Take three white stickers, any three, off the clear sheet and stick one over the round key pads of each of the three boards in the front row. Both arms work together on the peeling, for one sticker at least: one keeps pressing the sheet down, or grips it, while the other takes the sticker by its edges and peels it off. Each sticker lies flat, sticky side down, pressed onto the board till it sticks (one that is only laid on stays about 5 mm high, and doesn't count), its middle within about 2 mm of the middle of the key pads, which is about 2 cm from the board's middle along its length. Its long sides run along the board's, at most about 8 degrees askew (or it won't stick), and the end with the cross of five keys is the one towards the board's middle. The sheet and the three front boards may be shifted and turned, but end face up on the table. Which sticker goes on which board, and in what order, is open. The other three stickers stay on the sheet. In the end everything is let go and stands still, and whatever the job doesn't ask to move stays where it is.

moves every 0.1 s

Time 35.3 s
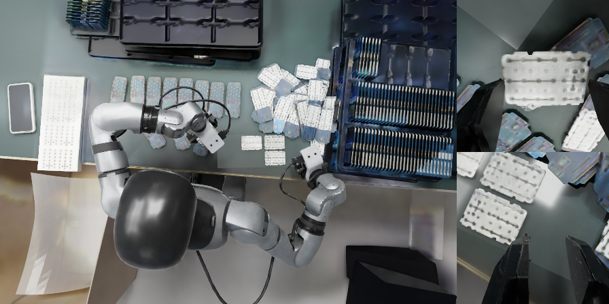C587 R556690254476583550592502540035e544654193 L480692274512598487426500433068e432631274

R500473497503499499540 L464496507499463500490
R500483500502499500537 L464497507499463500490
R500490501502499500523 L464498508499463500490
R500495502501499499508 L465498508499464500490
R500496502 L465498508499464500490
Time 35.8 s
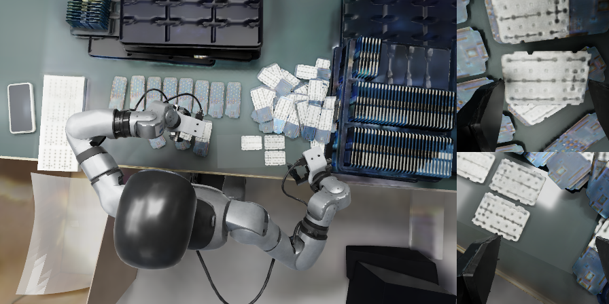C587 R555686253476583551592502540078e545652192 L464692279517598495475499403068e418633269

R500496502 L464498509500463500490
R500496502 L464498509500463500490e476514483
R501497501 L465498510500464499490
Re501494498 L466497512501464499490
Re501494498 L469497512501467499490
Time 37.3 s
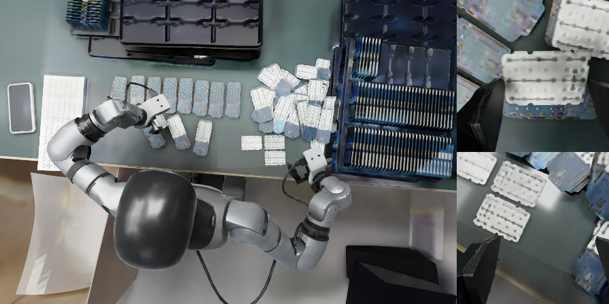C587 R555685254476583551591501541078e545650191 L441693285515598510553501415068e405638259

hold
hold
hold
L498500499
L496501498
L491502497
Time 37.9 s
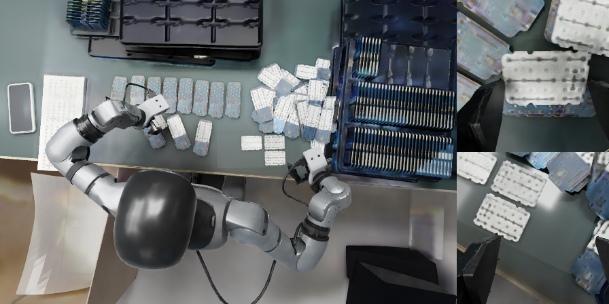C587 R555685253476583551591501541078e545650191 L440694284515598508554499416068e404637257

L487503495
L481504495e488487483
L480505494e488486481
L484507493
L487508494
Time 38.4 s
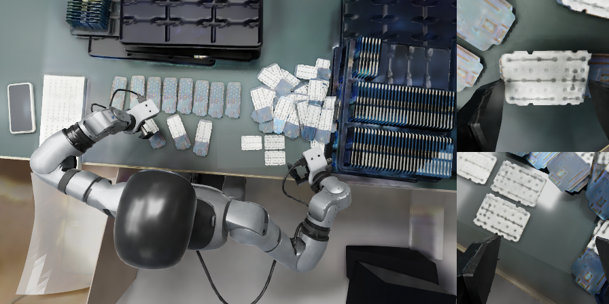C587 R555685253476583551591501541078e545650191 L432695281515598509554499416068e400633251

L493508498
L497509501
L500509501
L500508501
L499507502
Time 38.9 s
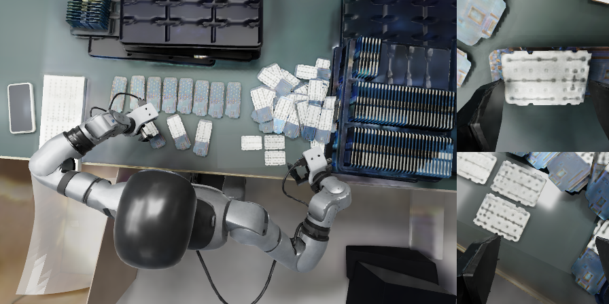C587 R555685253476583551591501541078e545650191 L432699280516598507553498415068e399634250

L500508502
L499508503
L499508502
L499506502
L500506502
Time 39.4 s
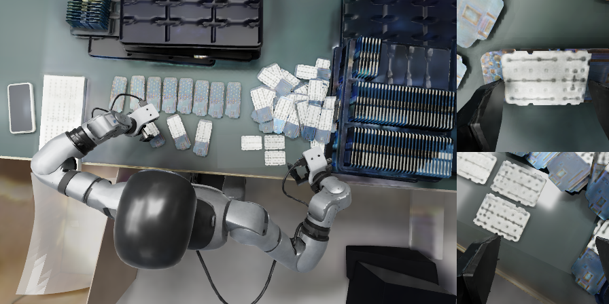C587 R555685253476583551591501541078e545650191 L431701280516598508553498415068e399635250

L499504502
L500502502
L500502501
L499503501
L500503502
L499503502
L500503501
L500502502
L500502502
L499503501
L500503501
L500503502
L499503502
L500502502
L500503501
L499499501
L500495502
L499492502
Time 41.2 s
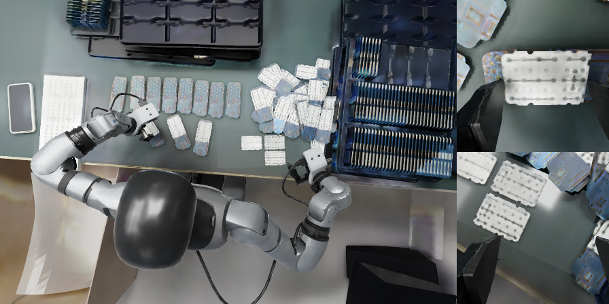C587 R555685253476583551591501541079e545650191 L431700281516598508553499415068e399635250

L498490502
L498491504
L497493505
L497497506
L496499507
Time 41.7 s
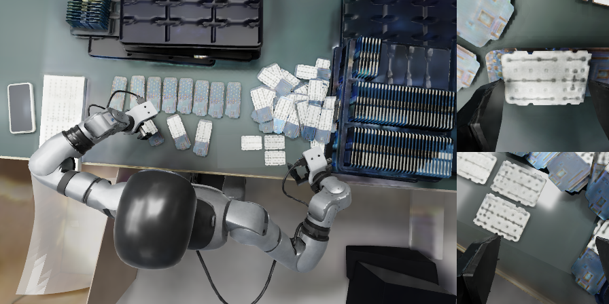C587 R555685253476583551591501541079e545650191 L431697281516598508553498415068e399633250

L496502506
L498504504
L500504503
L500503502
L500501502
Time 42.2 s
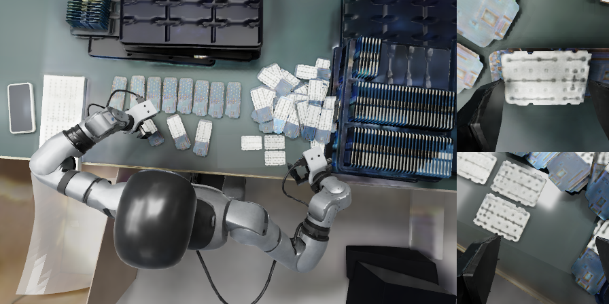C587 R555685253476583551591501541079e545650191 L430698282516598508553498415068e399634250

L499501502
hold
L499501502
hold
hold
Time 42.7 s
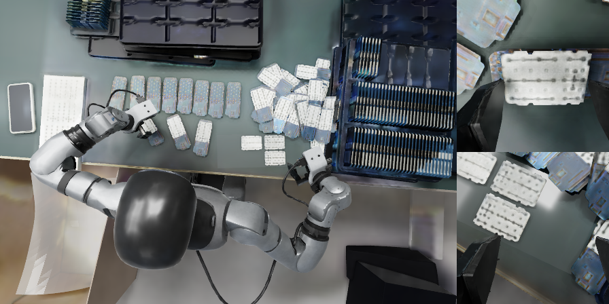C587 R555685253476583551591501541079e545650191 L430699282516598508553499415068e399634250

hold
hold
hold
L499500502
L498500504
L498500505
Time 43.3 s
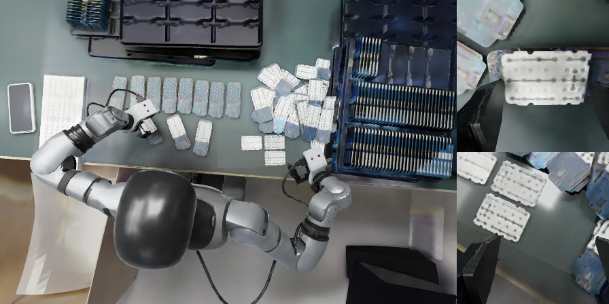C587 R555685253476583551591501541079e545650191 L430699283516598508553498415068e399634251

L498500504
L499499503
L499499502
hold
L500499502
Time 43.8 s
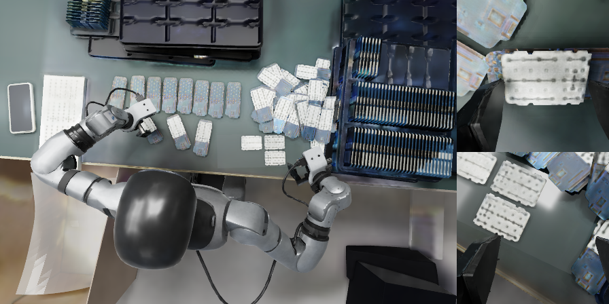C587 R555685253476583551591501541079e545650191 L430699283516598508552498415068e399634251

L499499502
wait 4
L500496500
L500492499
L500489498
L501488498
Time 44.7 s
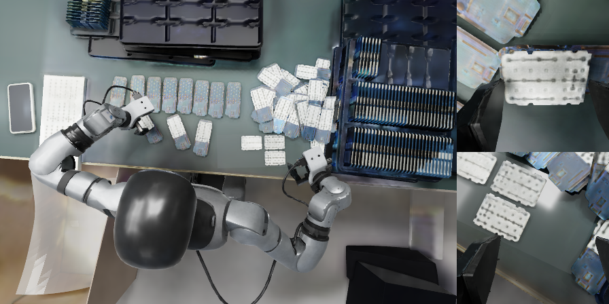C587 R555685253476583551591501541079e545650191 L428696285514598511553502415068e399633250

L502491499
L500494501
L499500503
L497504505
L498504504
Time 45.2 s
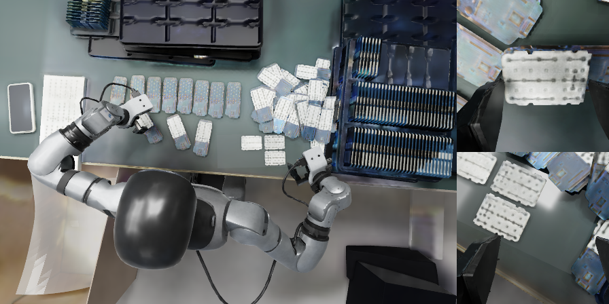C587 R555685253476583551591501541079e545650191 L428695286515598510553500415068e399632251

L500503500
L501502498
L502501498
L501501498
L501501498
L501501499
hold
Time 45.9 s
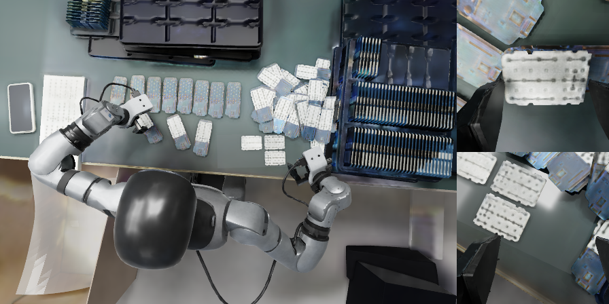C587 R555685253476583551591501541079e545650191 L428695286515598509553500415068e399633251

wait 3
L501502500
L501504499
L501505499
L501504500
L502502500
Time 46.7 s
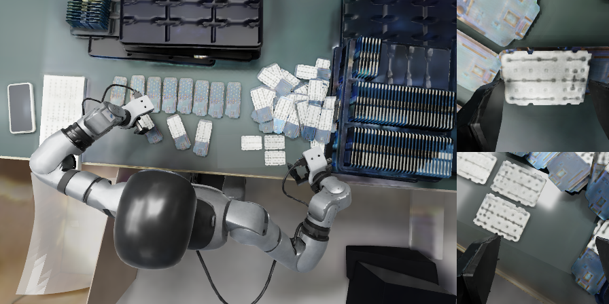C587 R555685253476583551591501541079e545650191 L428697286515598509552499415068e399633251

hold
hold
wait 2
L500502499
L500504500
L500506500
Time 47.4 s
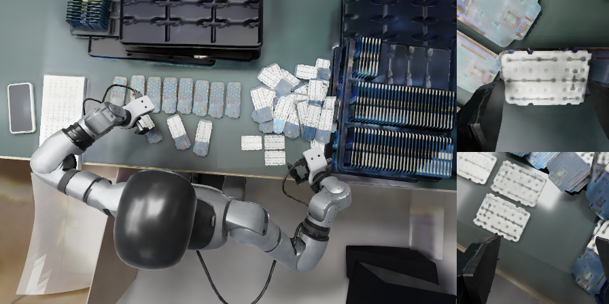C587 R555685253476583551591501541079e545650191 L428698286515598509553499415068e399634251

L500506501
L500506501
L500506500
L500507500
L500507500
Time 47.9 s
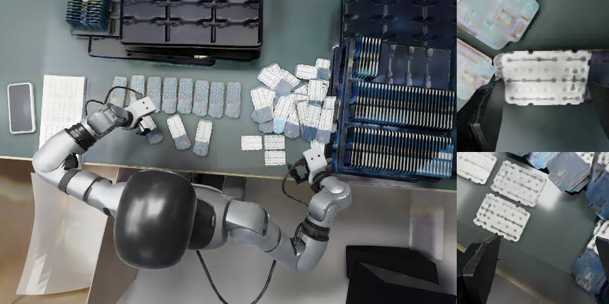C587 R555685253476583551591501541079e545650191 L429701285516598508553498415068e400635251

L500505501
L500505501
L500504501
L499502501
L500502501
L500502501
L499502501
L499502501
L500502501
L500502501
L500502501
L500502501
L500502501
L500502501
L500502501
L500502501
L499502501
L499502501501500500514
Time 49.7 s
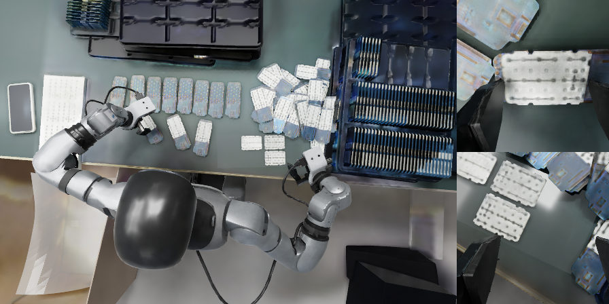C587 R555685253476583551591501541079e545650191 L429701285516598508553498415068e400635251

L499502501501500500512
L499502501501500501509
L498503503
L498503504
L498502504
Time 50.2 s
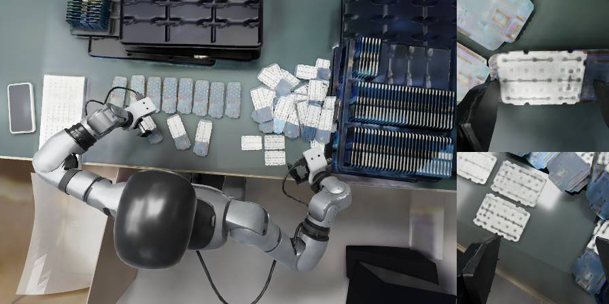C587 R555685253476583551591501541079e545650191 L429701284517598506553496415076e400635251

L498502504
L498502504
L498497504
L498492504
L497485502
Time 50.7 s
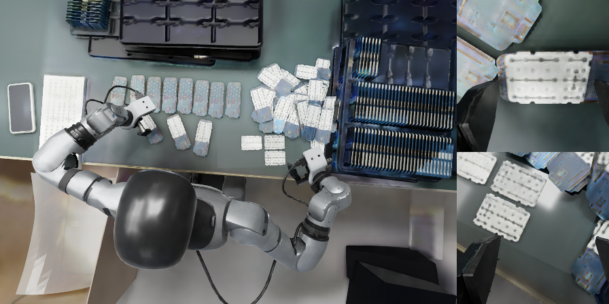C587 R555685253476583551591501541079e545650191 L429700286516598509553499415078e400635252

L497479499
L495471497
L494467495
L494473495
L495481496
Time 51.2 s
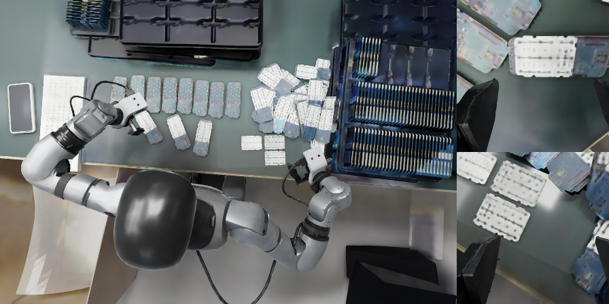C587 R555685253476583551591501541079e545650191 L427688285516598509554499416078e398629248

L496490499
L497494501
L498498502
L498498502
L498498502
L499498502
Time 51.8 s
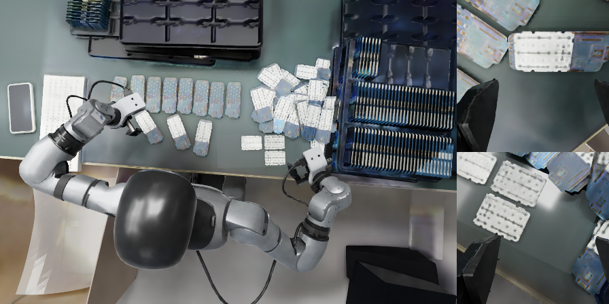C587 R555685253476583551591501541079e545650191 L426687284515598508554499416078e398628247

L499498502
hold
hold
hold
hold
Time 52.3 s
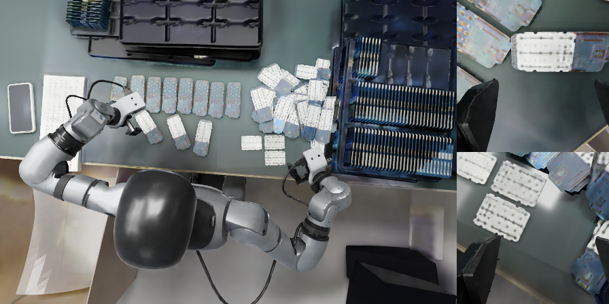C587 R555685253476583551591501541079e545650191 L426687285515598509554500416078e398628247

hold
hold
hold
hold
hold
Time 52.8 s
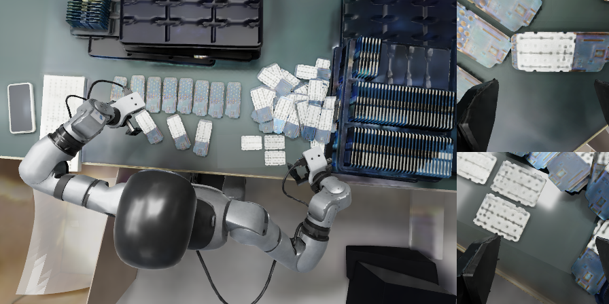C587 R555685253476583551591501541079e545650191 L426686285515598509554500416078e398628247

hold
hold
hold
hold
hold
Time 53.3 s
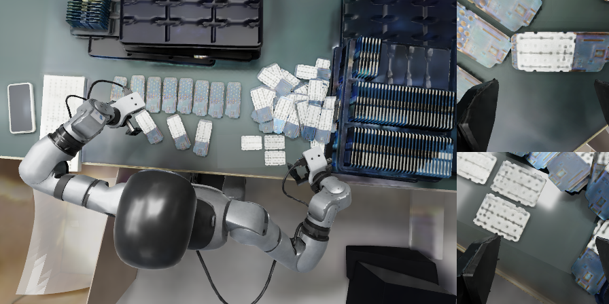C587 R555685253476583551591501541079e545650191 L426686285515598509554500416078e398628247

done
